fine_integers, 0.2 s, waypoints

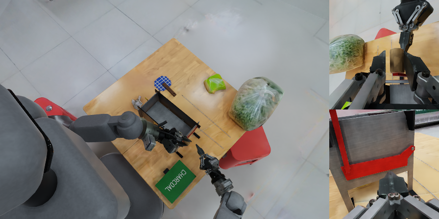R 432 -131 119, 27 95 -17, 96 -27 0, 0. L 386 -101 223, 53 -61 -59, -76 -4 -65, 23. Camera 171 -177 1111, 26 28 -93, 73 -68 0
43183,-13081,11860,-15566,-11743,-13044,0,38599,-10093,22260,-17464,21497,-14084,2302

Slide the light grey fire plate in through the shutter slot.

43140,-13057,11808,-15576,-11713,-13033,0,38283,-10040,21968,-17468,21468,-14120,2317
